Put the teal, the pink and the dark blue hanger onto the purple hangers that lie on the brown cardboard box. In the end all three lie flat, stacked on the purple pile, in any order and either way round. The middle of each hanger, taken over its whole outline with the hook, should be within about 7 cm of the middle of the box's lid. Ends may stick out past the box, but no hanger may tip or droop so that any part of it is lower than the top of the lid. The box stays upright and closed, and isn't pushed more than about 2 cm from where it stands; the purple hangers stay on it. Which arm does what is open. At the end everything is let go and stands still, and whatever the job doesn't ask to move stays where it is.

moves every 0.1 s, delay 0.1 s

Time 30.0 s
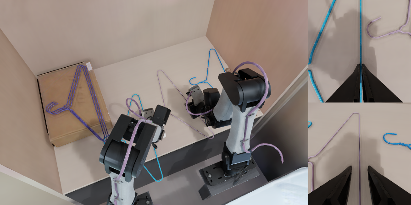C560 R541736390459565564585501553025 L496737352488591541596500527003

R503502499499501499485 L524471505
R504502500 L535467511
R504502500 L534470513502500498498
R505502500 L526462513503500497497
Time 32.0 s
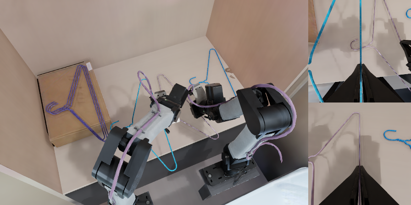C560 R543728383461574555585506553002 L508708355489591540596499527003

R498467524513501502499
R498469524513502502499
R498472523513502502499
R498472523513502503499
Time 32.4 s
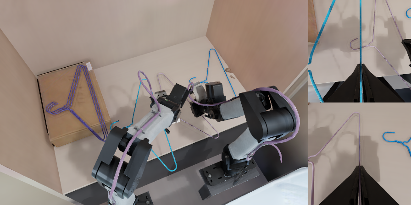C560 R543727383461574554585506553002 L508708355489591540596500527003

R498471524514501503499
R497470525514501503499
R497472523514501502499
R498478519511501502499
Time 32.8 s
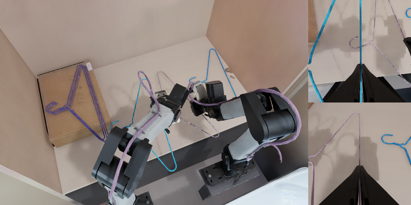C560 R542724385460572557585505553002 L508708354489591540596500526003

R500487512508501501499
R500493507504501501499
R500496504
R500499502
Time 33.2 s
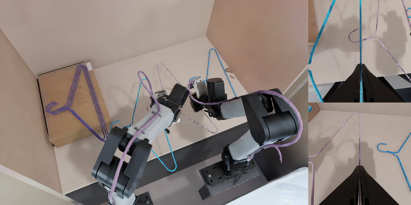C560 R542720388460567563585502553002 L508708354489591540597500526003

hold
hold
hold
hold
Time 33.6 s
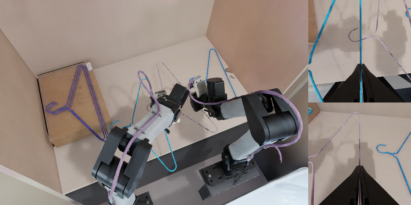C560 R541719389460566563585502553002 L508708354489591540597500526003

L494499502
R501502499 L488498504
R501502499 L475494509
R500502499 L464491513500501499497
R500502499 L470491510
L472488510501504498497
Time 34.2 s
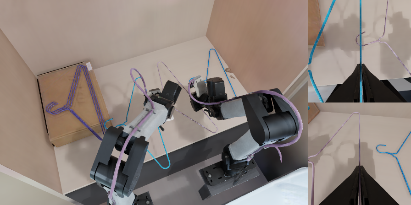C560 R542719389460566563585501552002 L500708357487591539596502527003

L472489510501506497497
L466489513501507497497
L460489515501506497497
R500502499 L462489516502507497497
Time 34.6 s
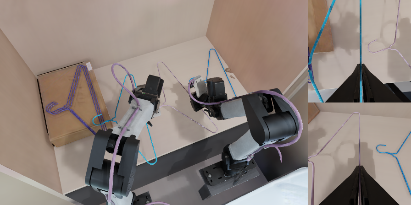C560 R542719389460566563585501552002 L489706360488592538597502526003

L464489518503508497497
L478488516504508497497
L478488519505508497497
L475489521505508497497
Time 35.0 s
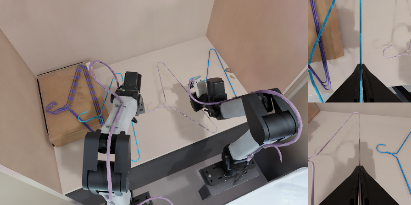C560 R542719389460566563585502552002 L476706362489592536597503522003

L465491523505507497497
L472493520504505497497
L474496519503506497497
L473496520503507497497
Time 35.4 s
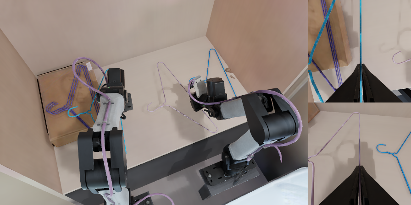C560 R542719389460566563585502552002 L465704366490592538598502520003

L465496522504507497497
L472496518504505498497
L473497517504506498497
L472496520504507497497
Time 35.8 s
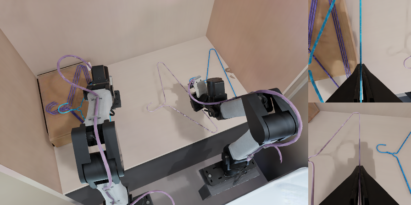C560 R542719389460566563585502552002 L455705369492592538599502517003

L472495521504507497497
L467497519503505498497
L471499516503505497497
L481500513502505497497
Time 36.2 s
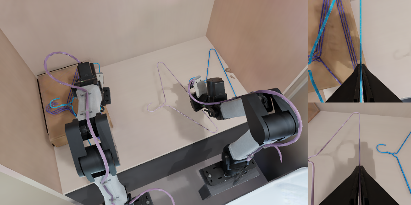C560 R542719389460566563585502552002 L445704374493591540599502514003

L484505514502504497497
L488508515502503497497
L489510517503502496497
L490507514503501497497
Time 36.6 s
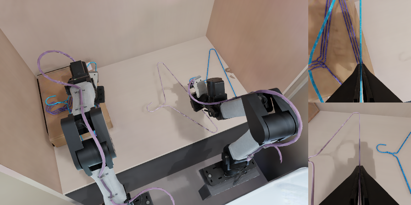C560 R542719389460567563585502552002 L439707376494592539599502511003

L492505513504501497497
L494502514505501498497
L495503515506501498497
L495504514505501498497
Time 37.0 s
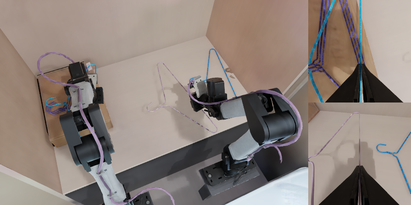C560 R542719389460567563585502552002 L438711377495593538599501511003

L496504513505501498497
L496506511505501497497
L497506510505500497497
L497505508504500497497
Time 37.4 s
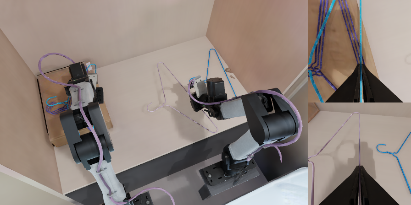C560 R542719389460567563585502552002 L437712379495592539599501510003

L498505506503500497497
L499505504502500497497
L499505504502500497497
L499504504502500497497
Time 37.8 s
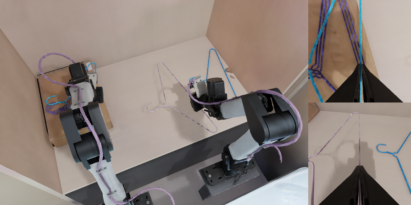C560 R542719389460567563585502552002 L437712380494591540599502510003

L499504503502500497497
L499502502
hold
hold
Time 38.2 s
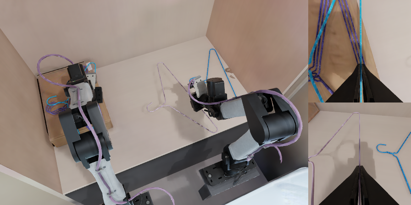C560 R542719389460567563585502552002 L437713380496591542599499510003

hold
hold
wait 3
L500500499500500500515
L500500499500500500515
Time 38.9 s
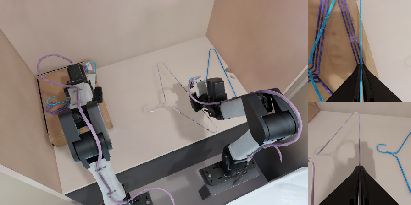C560 R542719389460567563585502552002 L437713381497591542599498510004

L500500500500500500512
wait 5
L500493500
L500487499
L501474498
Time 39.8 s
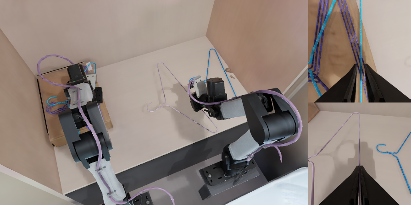C560 R542719389460567563585502552002 L437714380497591542599498510017

L501462499
R496497499 L500448496503499501500
R492495499 L500440491505497502500
R490493499 L501439486505496502500
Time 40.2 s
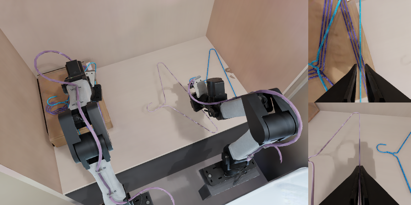C560 R541720389460567563585502552002 L437708380498591541599498510017

R483487499 L499442480506495502510
R479482500502503499499 L498447474506493503510
R476478500503504499499 L498451468506492503505
R485482502503505499499 L499465473504493502500
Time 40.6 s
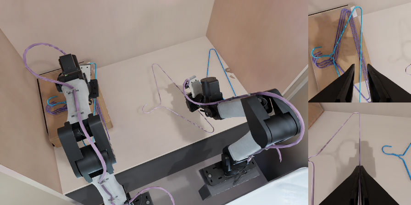C560 R535717387458567561584503555002 L437692375494588547599500513026

R484482501502507499499 L499469472504493501512
R480480500501509499499 L498471470504492501512
R470474498501508500499 L499467463505492502507
R480476501502508500499 L499468471505493502500
